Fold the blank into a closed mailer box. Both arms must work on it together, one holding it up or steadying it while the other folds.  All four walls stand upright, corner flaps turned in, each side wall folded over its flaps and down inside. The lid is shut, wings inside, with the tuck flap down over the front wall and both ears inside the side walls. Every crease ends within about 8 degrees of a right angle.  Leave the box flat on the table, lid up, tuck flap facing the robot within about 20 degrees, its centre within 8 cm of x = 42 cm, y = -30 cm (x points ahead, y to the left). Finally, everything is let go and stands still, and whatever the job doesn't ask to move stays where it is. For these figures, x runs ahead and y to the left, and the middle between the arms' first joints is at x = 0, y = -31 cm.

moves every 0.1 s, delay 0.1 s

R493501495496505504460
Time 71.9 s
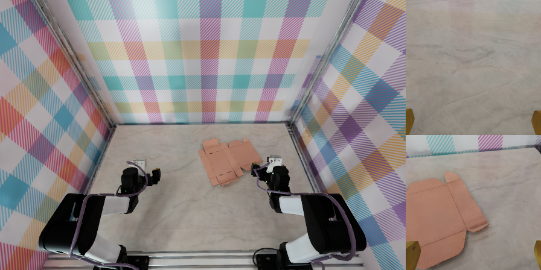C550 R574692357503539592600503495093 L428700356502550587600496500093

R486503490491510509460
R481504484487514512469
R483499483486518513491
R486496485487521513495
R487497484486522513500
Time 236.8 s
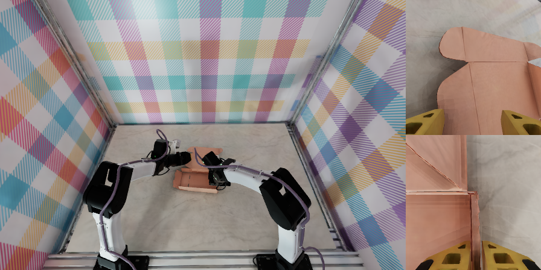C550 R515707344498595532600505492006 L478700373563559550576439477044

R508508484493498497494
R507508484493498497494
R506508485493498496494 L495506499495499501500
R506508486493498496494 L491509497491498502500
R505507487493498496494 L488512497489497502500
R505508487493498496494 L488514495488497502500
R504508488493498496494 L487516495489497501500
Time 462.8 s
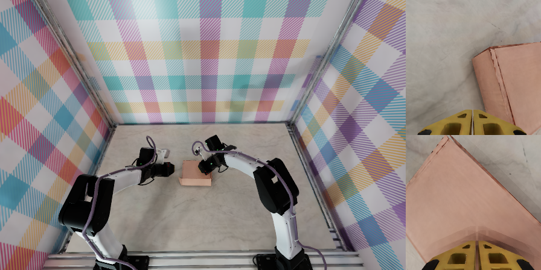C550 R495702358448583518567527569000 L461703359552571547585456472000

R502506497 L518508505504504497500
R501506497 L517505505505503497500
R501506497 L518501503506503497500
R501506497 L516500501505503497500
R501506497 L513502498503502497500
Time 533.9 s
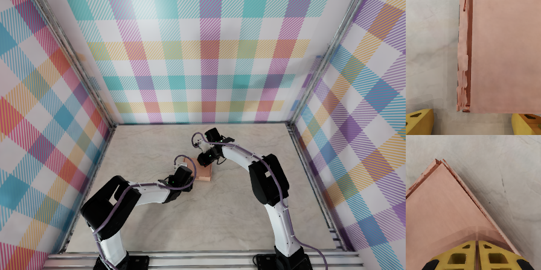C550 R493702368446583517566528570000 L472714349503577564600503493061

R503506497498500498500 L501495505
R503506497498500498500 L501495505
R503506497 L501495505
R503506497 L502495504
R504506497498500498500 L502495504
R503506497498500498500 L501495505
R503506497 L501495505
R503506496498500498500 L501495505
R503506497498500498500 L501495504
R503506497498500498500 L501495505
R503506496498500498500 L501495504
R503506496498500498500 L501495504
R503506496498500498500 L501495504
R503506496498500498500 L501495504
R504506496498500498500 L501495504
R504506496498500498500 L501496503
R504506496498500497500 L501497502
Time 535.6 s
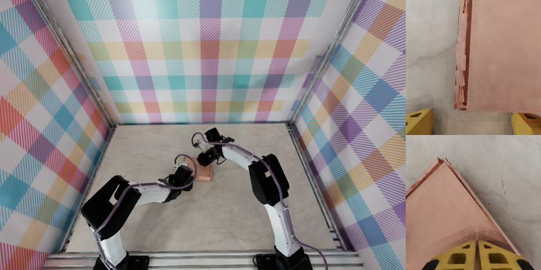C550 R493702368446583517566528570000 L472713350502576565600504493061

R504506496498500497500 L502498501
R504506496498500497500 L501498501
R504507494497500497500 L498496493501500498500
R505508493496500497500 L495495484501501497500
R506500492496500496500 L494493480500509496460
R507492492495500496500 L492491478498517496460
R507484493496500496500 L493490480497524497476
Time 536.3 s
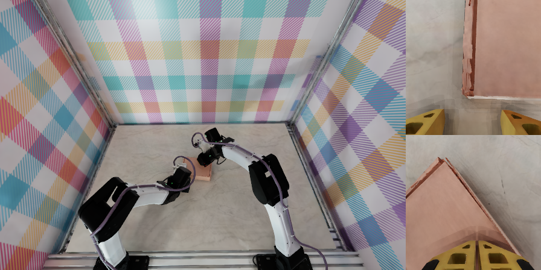C550 R493702368446583517566528570000 L470713348503576565599504490033

R507476493496500496500 L493491482496527497500
R505468497498500498500 L491494481495529498500
R502459503502500500500 L492496479494531499500
R498459509505500502500 L492496478494531499500
R495462511507500504500 L492498474493532499500
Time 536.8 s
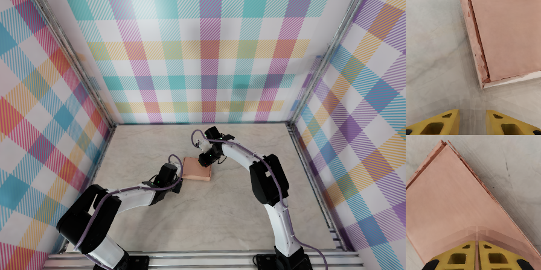C550 R495700365450586511567530568000 L466707347520576562594504466020

R505466504510494504520 L491501470491532500500
R515467495512488504520 L491503468490532500500
R525466488514483504515 L492501469490532499500
R528456486517479505500 L494496472491532498500
R532455487518478505500 L496490478493532496500
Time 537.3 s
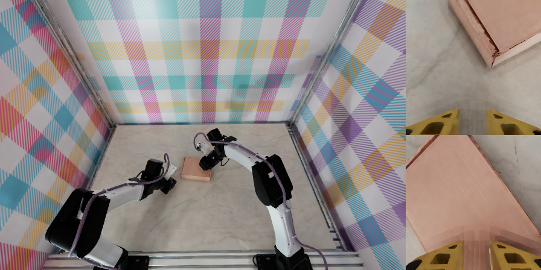C550 R499701360451587507561529574019 L459707344534580550580505440020

R530454487520477506500 L498488480493532495500
R527455486521476506500 L498490481492532495500
R526458486521475507500 L498495480491532496500
R523462489522475507500 L499501479489531496500
R523466489522475508500 L500503477487531496500
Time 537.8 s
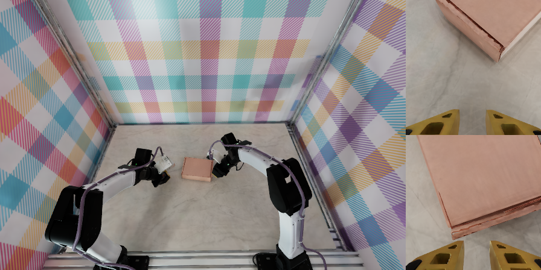C550 R513700351450587502541522588019 L455700348545580539557507418020

R522471489522475507500 L501502478487530495500
R520474489522475507500 L502501479487529495500
R512471497520480507500 L504502475487522494500
R504468504518486507500 L504501475487522493500
R498465510515491507500 L503500475486523493500
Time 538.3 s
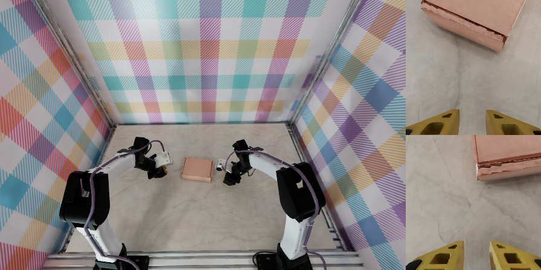C550 R523704342449586497519514597019 L453700353550583523530507405020

R496464510513495507500 L502498481486525493500
R496464510512496507500 L501497481485526493500
R496464510511497507500 L503497479486522493500
R496464510511498507500 L504497476487517492500
R496464510511498507500 L505498474488513492500
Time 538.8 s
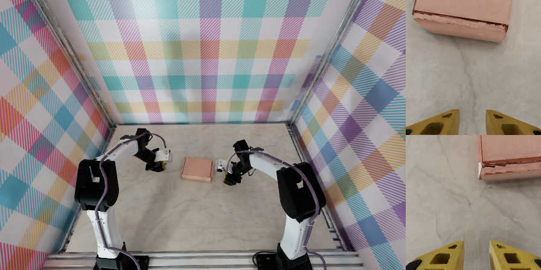C550 R523704342449586498515512598019 L451699358551586507503507400020

R496464510511498507500 L505498476489509492500
R497464509511498507500 L505498479489507492500
R497465509510498507500 L505498481489506492500
R497465509510498507500 L504498483489506492500
R496465509510498507500 L504499481489505492500
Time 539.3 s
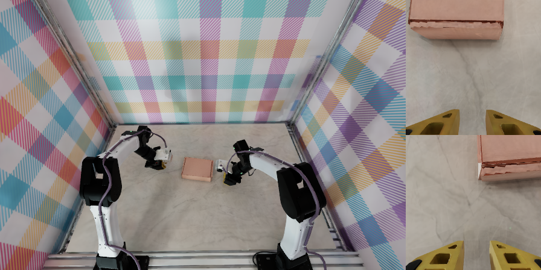C550 R523704342449586498515511598019 L451699360551586503492509401020

R497465509510498507500 L504500477488503492500
R497465509510498506500 L504500474487501492500
R497465509510498506500 L505500474487500492500
R497465510510498506500 L505500475487499492500
R497465510511498507500 L505500475486499492500
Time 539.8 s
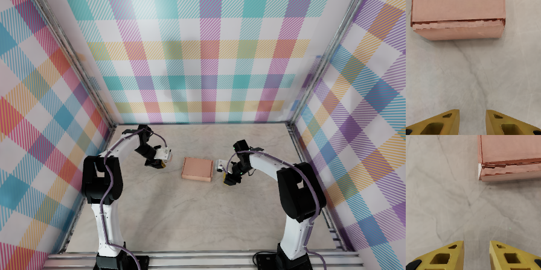C550 R523704342449586498514511598019 L451699361551586502487511401020

R496464510511498507500 L505500475486499492500
R496464510511498507500 L505500475486499492500
R497465510510498506500 L505500475487499492500
R497465510510498506500 L505499475487499492500
R497464510511498506500 L505499477488499492500
R496464510511498507500 L505500477488499492500
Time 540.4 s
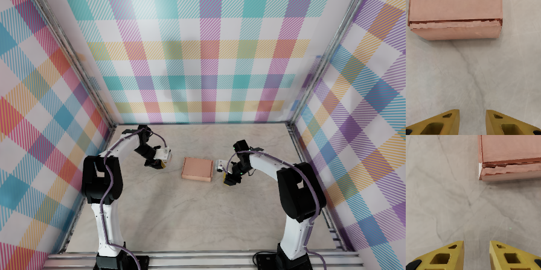C550 R523704342449586498514511598019 L451699360552586501487509401020

R496464511511498507500 L506500478488499493500
R497464510511498506500 L506500478488500493500
R497465510510498506500 L506500478489500493500
R497465510510498506500 L506499479489499493500
R497464510511498506500 L506498480490499493500
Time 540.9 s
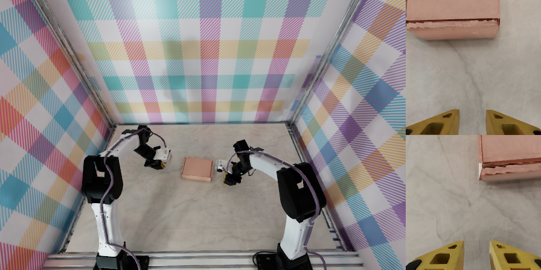C550 R523704342449586498514511598019 L451699360552585500487508401020

R496464511511498507500 L506498480489499493500
R496464511511498507500 L506498480490499493500
R496465510511498507500 L506498480490499493500
R497465510511498506500 L506498480490499493500
R497465510510498506500 L506498480490499493500
R497465509510498506500 L506498480490499493500
R497464510510498506500 L505499481490499494500
R496464510511498507500 L504500483491499495500
R496464511511498507500 L503501487493500497500
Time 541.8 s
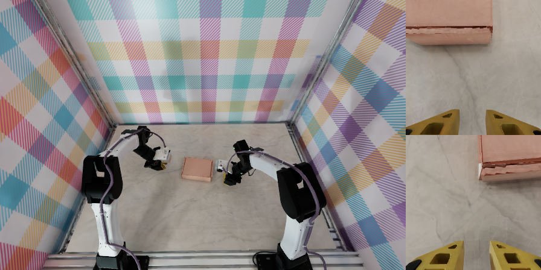C550 R523704342449586498514511598019 L451698358555583497488505401020

R496464511511498507500 L502502490495500498500
R497464510510498506500 L501502491496500498500
R497464510510498506500 L501502492496500499500
R497464510511498506500 L501503492496500499500
R491466520513497513481 L510504498497500493480
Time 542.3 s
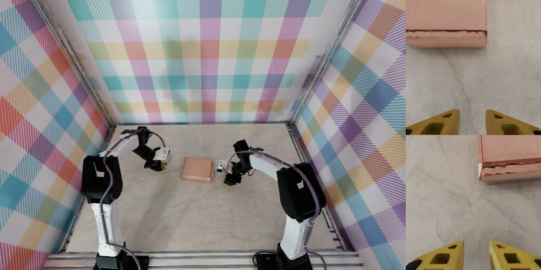C550 R523704342449586498514511598019 L452698357556582495488503401020

R486468528514496520481 L519506504497499487480
R486473534514496523493 L524509509497499483494
R488482535513495523500 L526511515498499483500
R486487533512495521500 L526507519501499483500
R483483531513495520500 L526502520504499484500
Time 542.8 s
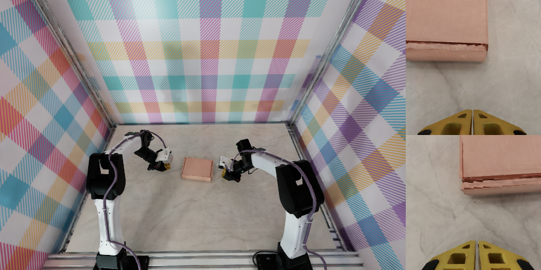C550 R522705348437577501513510599000 L456702357567574491489497401000

R483476529514495518500 L524499517504499487500
R483473526513495516500 L522499514503499489500
R485473523512496514500 L520501511502499491500
R486474521511497512500 L519502509502499492500
R487473520510497512500 L519502507501500493500
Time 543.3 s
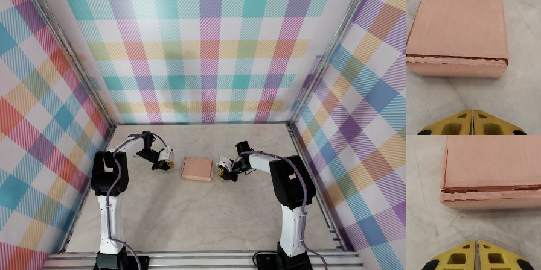C550 R518709351428569501509509599000 L461704360575565493491499400000

R487474519510498511500 L518502505501500493500
R491475516508499509500 L515504502499500496500
R494475513506499506500 L511504501
R496475512505500506500 L509503500
R497475511505500505500 L509503500
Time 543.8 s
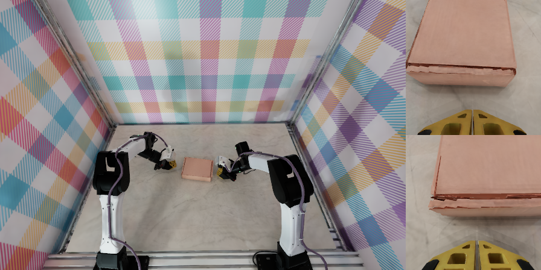C550 R516710353425566502508506599000 L463705361578562493491500400000

R497475512505500505500 L509503500
R497475511505500505500 L509503500
R497475511505500505500 L509503500
R497475511505500505500 L509503500
R496475511505500505500 L508503499
R496475511505500505500 L505502499
R496476511505499505500 L502501499
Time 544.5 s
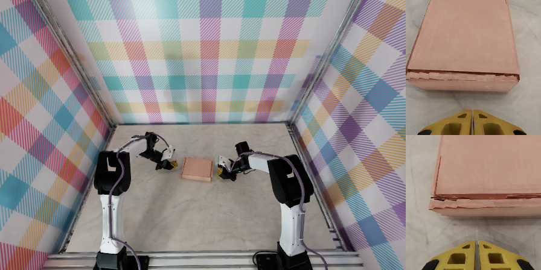C550 R516710353425566502508507599000 L465705362578562493491500400000

R496476511505499505500
R496476511505499505500
R496477510505499505500 L500502499
R497478510505499505500 L500502499
R497478509505499505500
R497478509505499504500 L500501498
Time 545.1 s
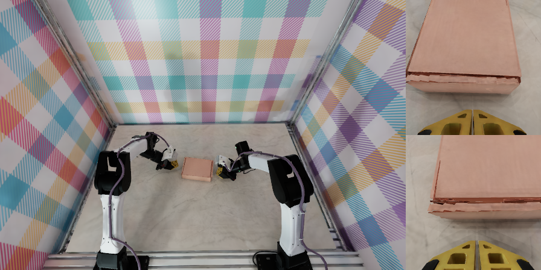C550 R516709353424565502508506599000 L465705362579561493491500400000

R496478509505499504500 L500501498
R496479509505499504500
R497478509505499504500
R497479510505499504500
R497479509505499504500
R497478510505499504500
R497478510505499504500
R497478510505499504500
R497479509505499504500
R497479509505499504500
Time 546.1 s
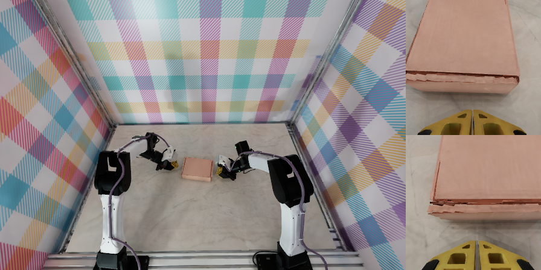C550 R516709354424565502508506599000 L465706361579561493491499400000

R497481507505499504500
R498483506504499503500
R498483506504499503500
R496482507504500503500 L504500502
R494480508504500503500 L508501503501500500500
R493479509504500503500 L510501503
R493479510504500503500 L510502502
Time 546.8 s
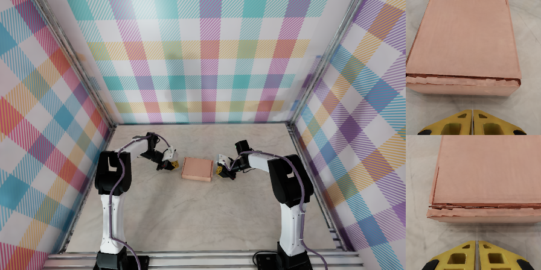C550 R515708355424564503508505600000 L466706361579561493491500400000

R492479510504500503500 L509502501
R491480508503500502500 L508502501
R491481507503499502500 L506501501
R492483506503499502500 L504500501
R495485504 L501499500500500501500
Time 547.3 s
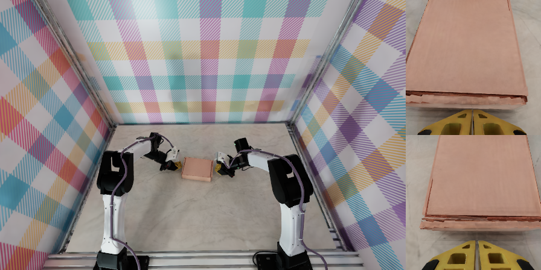C550 R514705357423563504508503600000 L470707361579561492491499400000

R496487502 L500498501
R496488502 L500498501
R496488502 L500498501
R496488502 L500498501
R496488502 L500498501
R496488502 L500498502
R497488502 L500498502
R498489502 L499498502
R499490501 L499498502
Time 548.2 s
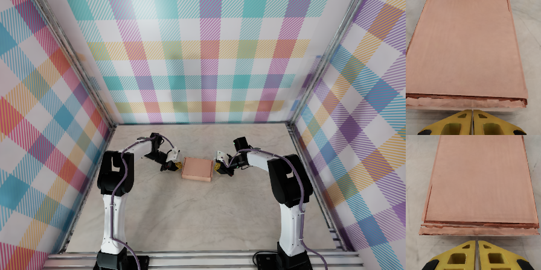C550 R513704357423563504508503600000 L470707361579561492491499400000

R499491501 L499498502
R499491501 L499498502
R499491501 L499498502
R499491501 L499498502
R499491502 L499498502
R499491502 L499498502
R499491502 L499498501
R499491501
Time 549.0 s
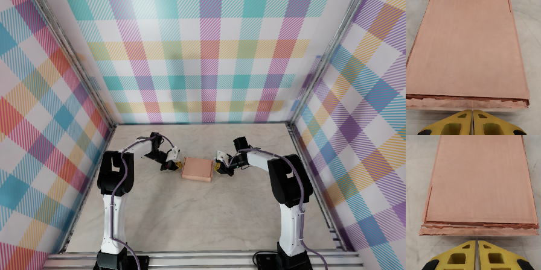C550 R513704357423563504508503600000 L470706361579561493491500400000

R499492501
R499492501
R499492501
R499492501
R499492501
R499492501
R499492501
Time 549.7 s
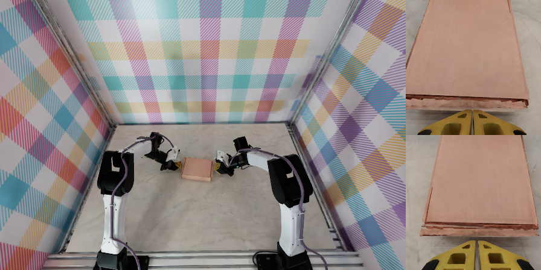C550 R513704357422563504508503600000 L470706361579561492491499400000

R500493501
R500494501
R500497501
hold
hold
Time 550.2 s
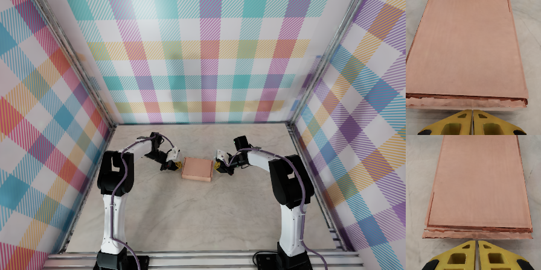C550 R513702358422562505508502600000 L470706361578562492491499400000

hold
R500503501
R499505501
R498508501
R498511500
R499511499 L501500501
R500511499 L503500501
R498511500 L504500500
R495511500 L505500499
R493511501 L504500499
R492511501 L503500500
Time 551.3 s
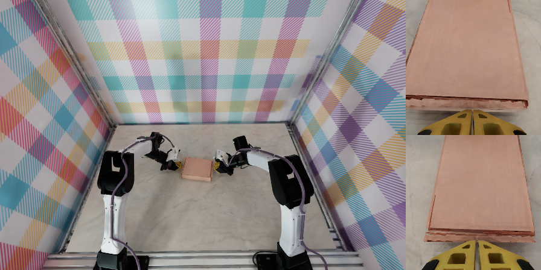C550 R512702357422562504507503600000 L471706361578562492491499400000

R493512502 L502501500
R494512503 L502501500
R496512504 L502500500
R498513504 L502500500
R500513504 L502500500
